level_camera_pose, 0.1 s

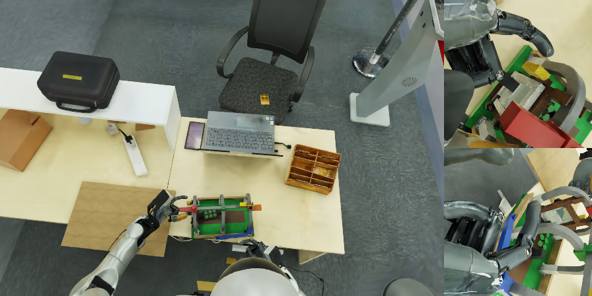R 84 1143 161, -99 -11 7, 5 13 99, 39, tips 26 106 128, 18 150 137, 2 107 74, -19 110 78, -39 109 74. L -132 1181 334, 98 16 -10, 2 -59 -81, 87, tips 55 -87 126, 69 -183 122, 28 -105 68, 7 -114 72, -12 -119 68. Camera 1320, 1 89 46, 100 -1 0
R521786290401489507505513599039t500500500i500500500m500500500r500500500l500500500 L467795333598516490502441419087t500500500i500500500m500500500r500500500l500500500

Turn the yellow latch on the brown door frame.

R521786290401489507505513599040i500499500 L468796333598516490501441419092i500501500
